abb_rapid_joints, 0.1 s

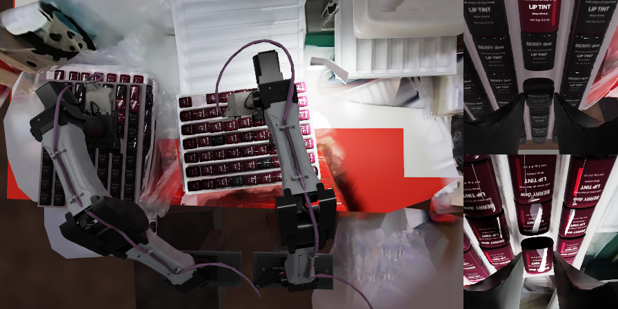R joints 10 130 106 -58 2 -89, 471 -90 130, 14 -1 -99, 98 15 14, 31. L joints 34 135 119 -72 2 36, 357 388 143, 5 -1 -100, -4 -100 0, 30. Camera 295 -2 939, 4 6 -100, 0 -100 -6
T_ROB_R: MoveAbsJ [10.1,130.2,106.2,-58.0,2.1,-88.9], vmax, fine, tool0;
T_ROB_R: g_MoveTo 30.8;
T_ROB_L: MoveAbsJ [33.9,135.4,119.2,-71.6,2.1,36.0], vmax, fine, tool0;
T_ROB_L: g_MoveTo 30.1;

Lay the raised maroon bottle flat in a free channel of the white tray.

T_ROB_R: MoveAbsJ [10.0,132.1,106.7,-58.4,1.8,-89.0], vmax, fine, tool0;
T_ROB_R: g_MoveTo 27.9;
T_ROB_L: MoveAbsJ [33.9,136.4,118.3,-71.0,1.9,36.5], vmax, fine, tool0;
T_ROB_L: g_MoveTo 26.6;
